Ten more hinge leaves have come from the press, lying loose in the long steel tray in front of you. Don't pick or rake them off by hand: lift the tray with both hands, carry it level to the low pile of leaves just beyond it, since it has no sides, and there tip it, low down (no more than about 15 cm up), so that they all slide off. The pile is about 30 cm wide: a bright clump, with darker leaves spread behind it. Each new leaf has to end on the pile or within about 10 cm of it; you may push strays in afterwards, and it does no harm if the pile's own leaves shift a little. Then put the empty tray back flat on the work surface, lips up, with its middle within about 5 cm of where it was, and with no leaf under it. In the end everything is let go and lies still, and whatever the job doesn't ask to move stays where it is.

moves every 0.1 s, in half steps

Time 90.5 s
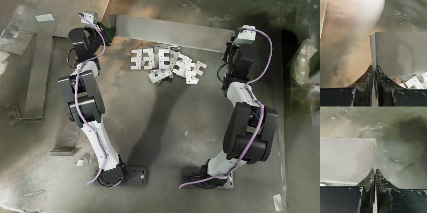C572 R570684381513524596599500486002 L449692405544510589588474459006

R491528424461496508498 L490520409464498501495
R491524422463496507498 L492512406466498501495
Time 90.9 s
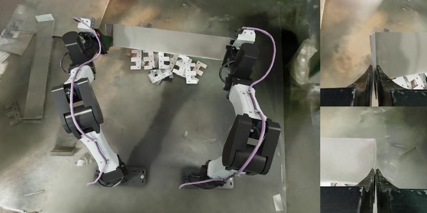C572 R568685375511536593599500488002 L446692396542521588589472464006

R493524424463494507498 L491516402466498499495
R493522422462494505498 L493518400466498499495
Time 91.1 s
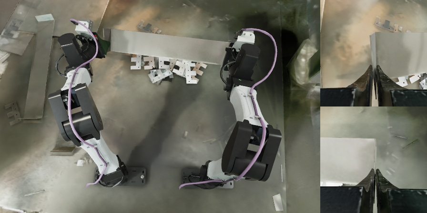C572 R566685370509544589599502489002 L444692389540530587590471468006

R493522420460494504498 L495522394464498497495
R490524411456492504498 L491526378460496498495
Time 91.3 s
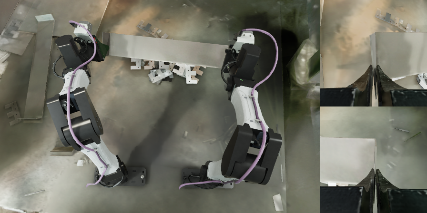C572 R565686366507550586600502490002 L443693383539536585591470471006

R495520422462494503498 L495522396465496495495
R495522420462494503498 L497524394465496495495
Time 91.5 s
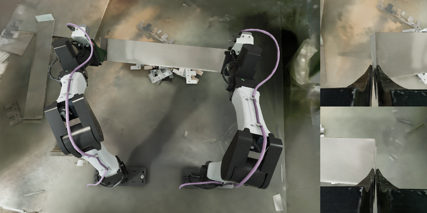C572 R564686363505555583600503492002 L441692378537541583592469475006

R494526414460494502498 L496530388463496495495
R491530402454494502498 L495536372457496496495
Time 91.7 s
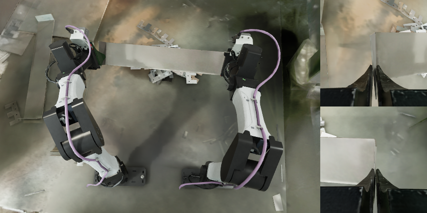C572 R563687360504560580600503493002 L440693372535546581592469478006

R496526412460494502498 L498534390463498493495
R496528410460494502498 L500534388461498493495
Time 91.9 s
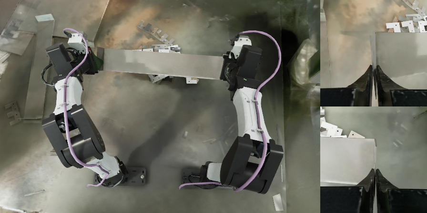C572 R562688356501565576600504495002 L438693367533552579593469481006

R494532406458494502498 L500540382461496493495
R493536396454494502498 L496544368457496492495
